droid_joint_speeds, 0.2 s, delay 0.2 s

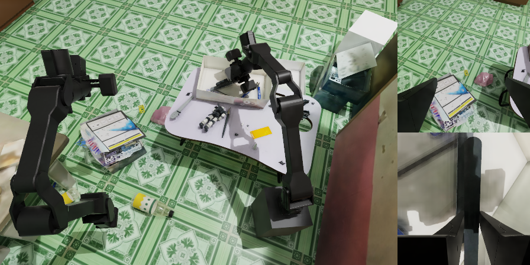R joints 8 142 124 -49 -11 -104, 563 -198 42, 35 24 -91, 84 36 42, 16. L joints 0 70 73 -43 1 0, 357 306 289, 77 -3 -64, -3 -100 1, 86. Camera -177 6 873, 49 -3 -87, -7 -100 -1

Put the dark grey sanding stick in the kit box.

[0.01, -0.02, -0.07, 0.04, 0.00, 0.01, 0.87, 0.00, 0.00, 0.00, 0.00, 0.00, 0.00, 0.00]
